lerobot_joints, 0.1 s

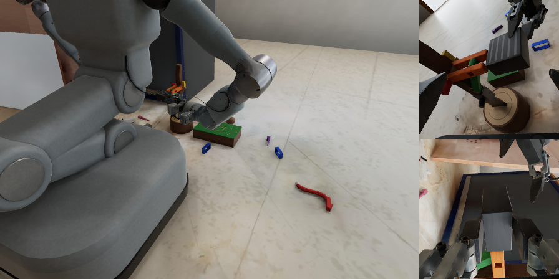R joints -60 39 -36 90 -73 12 46, 262 -5 257, 34 94 1, 0 0 100, 29. L joints -17 -20 118 -114 0 -25 -23, 270 84 297, 33 -87 -36, -82 -7 -56, 101. Camera -670 -640 755, 76 33 -56, 40 -92 0
{"right_j1.pos": -59.7, "right_j2.pos": 38.7, "right_j3.pos": -36.2, "right_j4.pos": 90.1, "right_j5.pos": -73.1, "right_j6.pos": 12.4, "right_j7.pos": 45.7, "right_grip.pos": 29, "left_j1.pos": -17.4, "left_j2.pos": -19.6, "left_j3.pos": 118.1, "left_j4.pos": -113.8, "left_j5.pos": 0.0, "left_j6.pos": -24.5, "left_j7.pos": -23.5, "left_grip.pos": 100}

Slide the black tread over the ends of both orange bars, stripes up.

{"right_j1.pos": -59.5, "right_j2.pos": 39.2, "right_j3.pos": -36.1, "right_j4.pos": 89.6, "right_j5.pos": -72.7, "right_j6.pos": 12.6, "right_j7.pos": 46.0, "right_grip.pos": 0, "left_j1.pos": -17.4, "left_j2.pos": -19.6, "left_j3.pos": 118.1, "left_j4.pos": -113.8, "left_j5.pos": 0.0, "left_j6.pos": -24.5, "left_j7.pos": -23.5, "left_grip.pos": 100}
